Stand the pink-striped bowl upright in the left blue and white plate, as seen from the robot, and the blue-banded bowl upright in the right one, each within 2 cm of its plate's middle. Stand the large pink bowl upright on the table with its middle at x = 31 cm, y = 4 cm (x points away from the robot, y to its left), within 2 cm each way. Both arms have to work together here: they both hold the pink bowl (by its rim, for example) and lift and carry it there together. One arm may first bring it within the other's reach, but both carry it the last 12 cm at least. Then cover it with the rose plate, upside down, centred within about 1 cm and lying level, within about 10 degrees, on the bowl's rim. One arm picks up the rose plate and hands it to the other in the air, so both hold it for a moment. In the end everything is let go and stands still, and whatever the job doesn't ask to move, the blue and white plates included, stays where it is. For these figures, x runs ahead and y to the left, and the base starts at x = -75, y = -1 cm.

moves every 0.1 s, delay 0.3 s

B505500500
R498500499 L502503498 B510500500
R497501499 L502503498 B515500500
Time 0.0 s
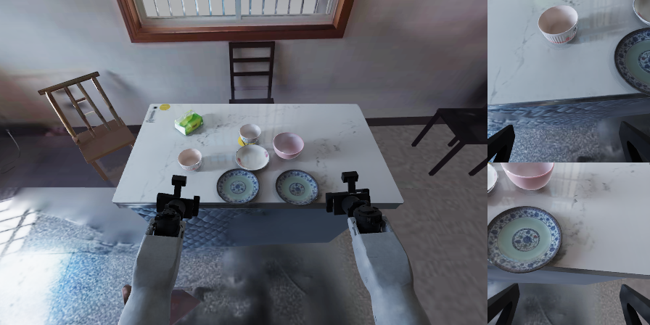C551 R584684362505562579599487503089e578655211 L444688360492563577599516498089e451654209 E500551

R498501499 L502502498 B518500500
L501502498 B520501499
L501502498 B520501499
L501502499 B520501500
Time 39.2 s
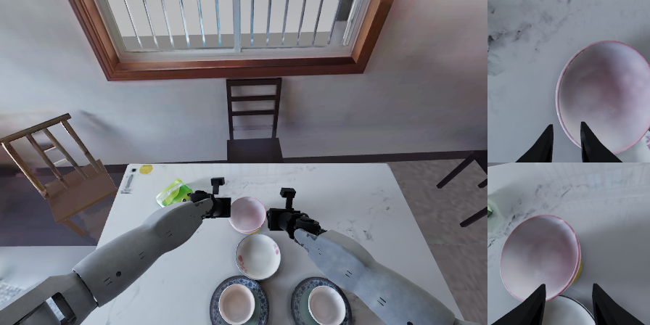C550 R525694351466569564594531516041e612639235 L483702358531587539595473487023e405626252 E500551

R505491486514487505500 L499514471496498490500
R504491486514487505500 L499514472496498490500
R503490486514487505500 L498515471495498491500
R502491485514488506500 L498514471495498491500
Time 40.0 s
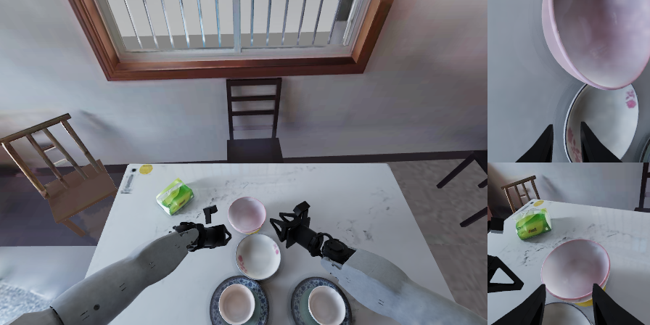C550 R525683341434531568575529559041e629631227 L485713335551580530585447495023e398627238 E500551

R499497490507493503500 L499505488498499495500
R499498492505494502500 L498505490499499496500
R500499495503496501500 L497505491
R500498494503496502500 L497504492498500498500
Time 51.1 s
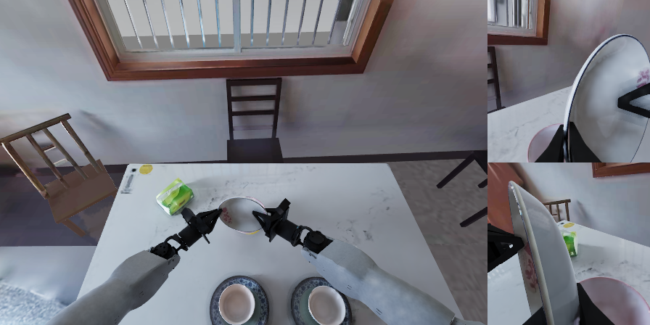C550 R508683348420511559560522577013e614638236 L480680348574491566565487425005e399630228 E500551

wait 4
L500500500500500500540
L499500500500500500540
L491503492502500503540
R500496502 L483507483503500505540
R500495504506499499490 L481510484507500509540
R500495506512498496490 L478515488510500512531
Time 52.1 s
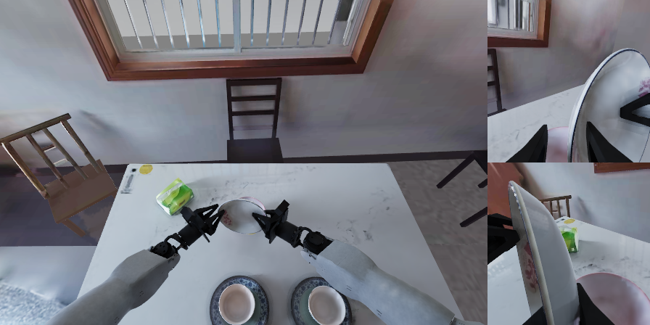C550 R508684347420514558560521578013e614638236 L480679349574490567565487426033e399630228 E500551

R500497507516498493490 L486516498511500514514e505505494
R500498507517498493490 L494514505511499513500e512509497
R499497507517498493490 L497512510512498512500
R498496508517498493490 L506515505512501512500
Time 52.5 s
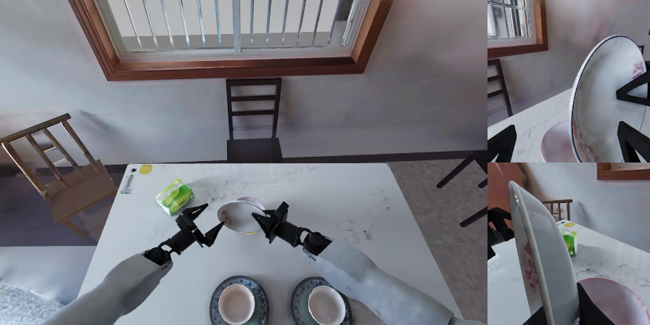C551 R507686350418510557558510581013e615640241 L474683348575490565566505425088e396631228 E500551

R497495508518498493490 L504513508512500512500
R497495508518497493490 L500511512512499512500
R497496507517498493490 L501511511512500513500e517511504
R498496508517498493490 L500511512512499513500e518511504
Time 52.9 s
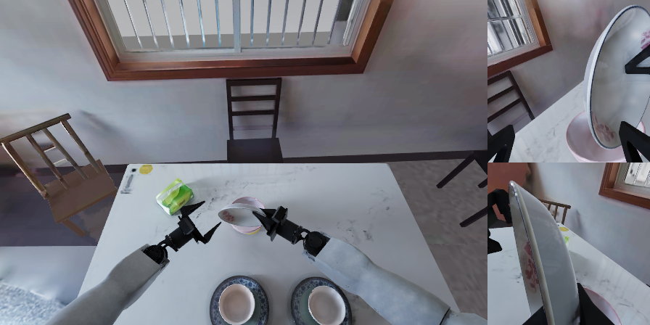C551 R507686352417505556554484582013e614640244 L472687351576492565564530429089e400634229 E500551

R498496508517498493490 L501512511512498512500
R498497508517498493490 L503516506511500512500
R498497507518498493490e491502506 L502513509511500512500
R498497507518498493490e491502506 L500513510512500513500
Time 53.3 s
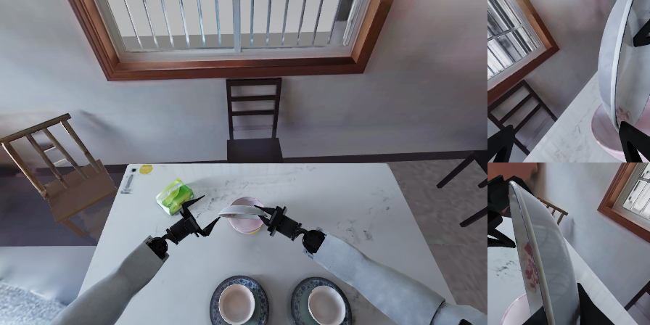C551 R507685354415501553547458577013e613639247 L471689358576494565557554438089e406637232 E500551

R497497507517498494490 L500510513513500513500
R497498507517498494490 L499509514512499512500
R498497509517498494490 L500510512512499512500e504498516
R498496509517498494490 L501512511512499512500e502496518
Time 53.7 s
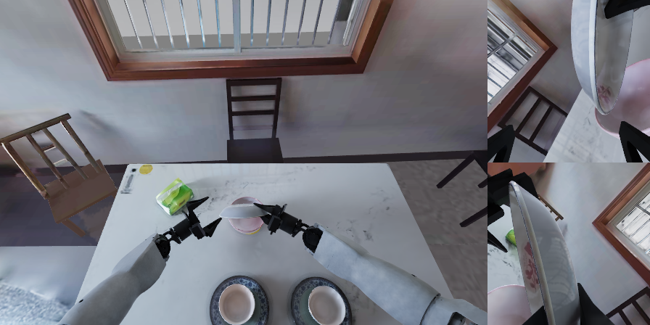C551 R506685356413498549538435566013e611639250 L473695360577497563545573449089e410639235 E500551

R497496508517498493490 L500512512512500514500
R498497508518499494490 L496510513513499514500
R498497509518499494490 L497510514513499513500
R498498510517499493490 L501511513512499513500
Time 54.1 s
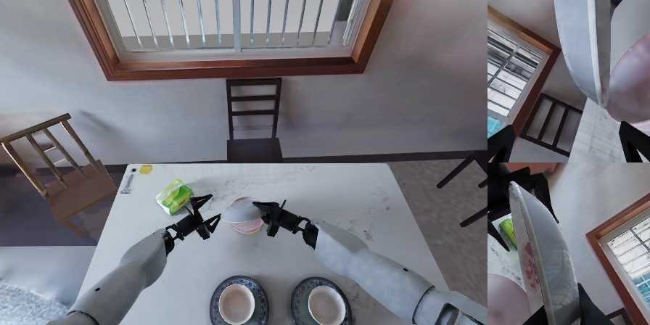C550 R506683354410496544528417549013e609636249 L475695361578498562532587463089e413636238 E500551

R498497510517498493490e499492518 L505512510512500513500
R499496510518498494490e499492519 L504511511513500513500e506497517
R501495512518499494490 L505511511512499513500
R502495513516500495490 L505508512511499511500
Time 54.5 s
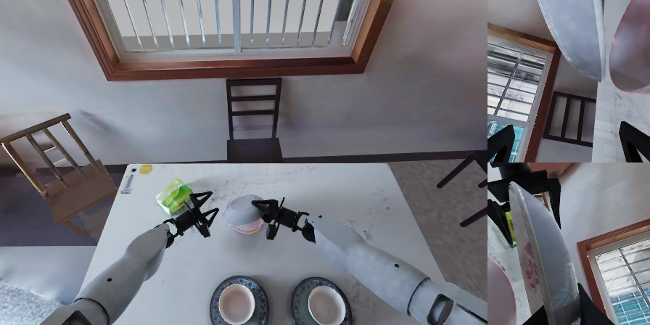C550 R506684356408496540518406531013e607635253 L472697366577500564518596479089e415636243 E500551

R500496509512500497490 L504505508508499507500
R498499505507500499490 L507504504504500505500
R498502504504501500490 L507504499502500503500
R498505503 L507505497501500503500
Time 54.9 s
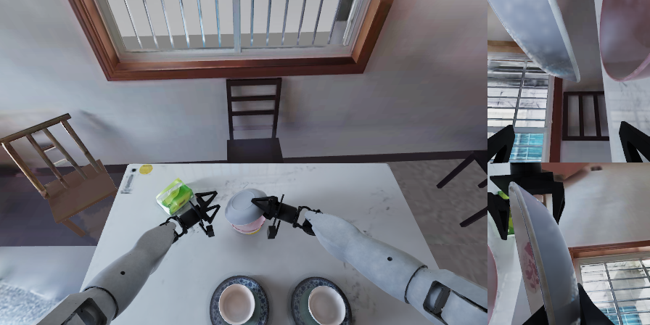C550 R506684358406497535506400507013e607633258 L475701371576502565501600497089e418635249 E500551

R499504503503501501490 L508506496501500503500
R498503504504500501490 L509505496
R498502504503501501490 L507506496501500502500
R498498504 L504506496
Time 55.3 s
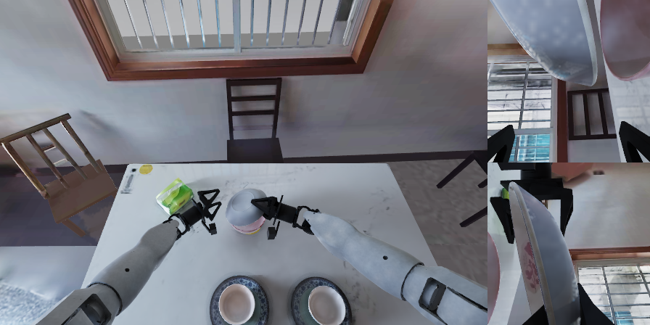C550 R506686358406497534504400503013e605633260 L476700372576502565497600501089e419635251 E500551

R499495503 L502505496
R500495503 L500505496
R500495503 L500505497
R500495503 L499505497
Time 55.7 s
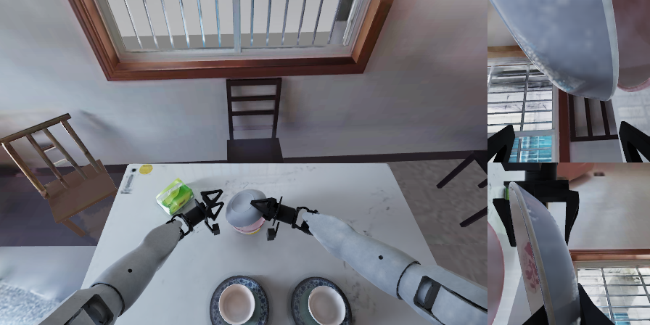C550 R505688358406497533504400501013e604633261 L479701372576502565496600502089e420635251 E500551

R499497502 L500505497
R499498501 L500504497
R499499501 L500503498
hold
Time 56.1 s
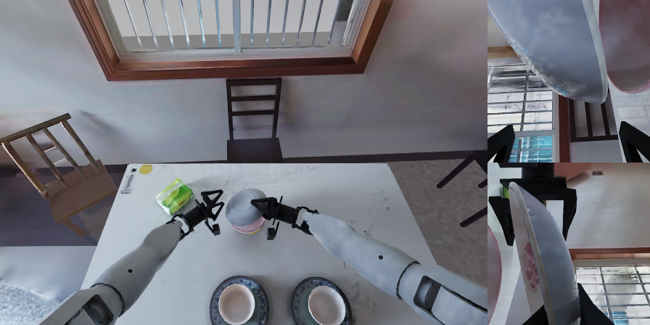C550 R506687359406496534505400500013e603633261 L479701372576502565496600502089e420635251 E500551

hold
hold
hold
R499504500 L505501499
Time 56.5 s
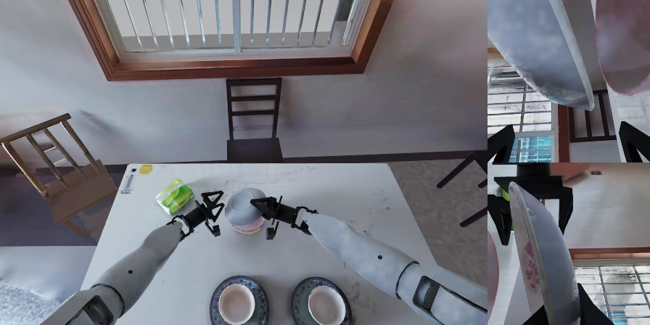C550 R505687359406495534505400500013e603633261 L479701371576502565495600502089e420635250 E500551

R499508501 L509502498
R498512500 L511503498
R497512498 L511504497
R497510498 L509503498
R498509499 L506502498
R498507499 L504502498
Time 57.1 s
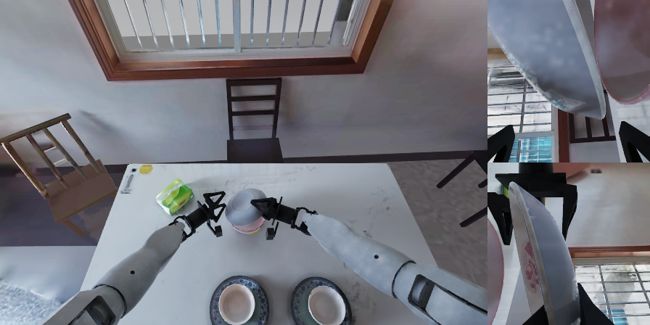C550 R506689360406495535506400500013e601633261 L481702371576502565495600502089e421636250 E500551

R498506499 L502502499
R499507499
R499509499e490505497
R499506498e493504496
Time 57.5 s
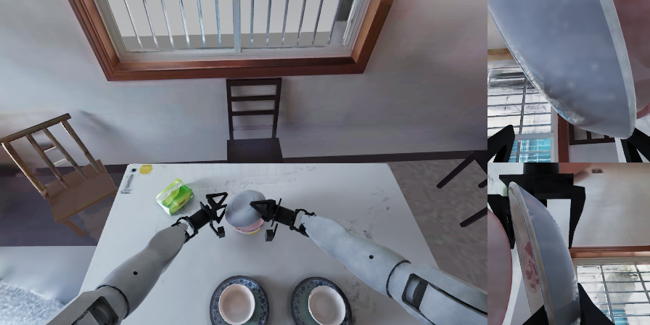C550 R505692360406495535506400500013e598634262 L483703371576502565495600502089e422636250 E500551

R498503497
R498503495
R499503496
R499502497
